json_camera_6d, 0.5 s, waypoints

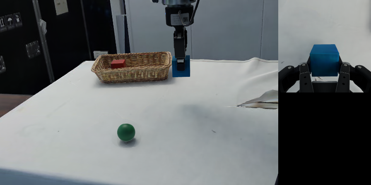R 121 -81 868, 9 92 38, 17 -39 90, 51. Camera 388, -9 -92 -38
{"arm": {"position": [0.121, -0.081, 0.868], "rotation": [-0.981, 0.015, 0.192, 0.170, -0.395, 0.903], "gripper": 0.051}}

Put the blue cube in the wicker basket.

{"arm": {"position": [0.069, -0.150, 1.052], "rotation": [-0.988, 0.042, 0.148, 0.120, -0.386, 0.915], "gripper": 0.011}}
